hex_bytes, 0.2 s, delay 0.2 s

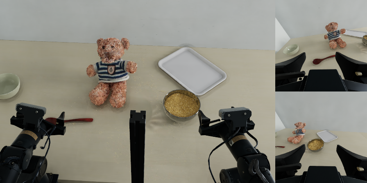R 243 753 584, -20 25 95, 98 8 18, 100. L -291 783 608, 12 34 93, 98 13 -17, 94. Camera 952, 0 75 67, 100 0 0

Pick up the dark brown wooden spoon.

92B7069E792A66A77711882C8578886EC6739D248A
